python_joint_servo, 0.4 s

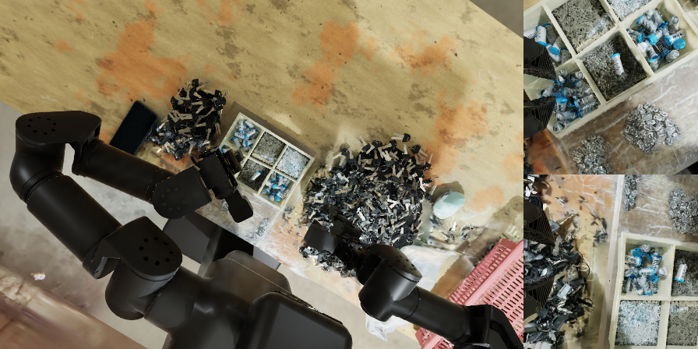R joints -55 -59 90 -155 -42 76 8, 161 -108 60, -3 28 -96, 99 12 1, 37. L joints -26 74 -81 -156 -49 52 -78, 169 196 72, -1 -5 -100, -85 52 -2, 22. Camera 350 209 1069, -17 -11 -98, 52 -85 0
right.servo_j([-0.963, -1.023, 1.569, -2.700, -0.730, 1.329, 0.144])
right.gripper.move(0.037)
left.servo_j([-0.458, 1.286, -1.406, -2.730, -0.857, 0.911, -1.357])
left.gripper.move(0.022)

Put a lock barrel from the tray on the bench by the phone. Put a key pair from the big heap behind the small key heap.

right.servo_j([-0.938, -0.952, 1.686, -2.580, -0.629, 1.260, 0.127])
right.gripper.move(0.036)
left.servo_j([-0.423, 1.193, -1.490, -2.636, -0.963, 0.938, -1.352])
left.gripper.move(0.021)
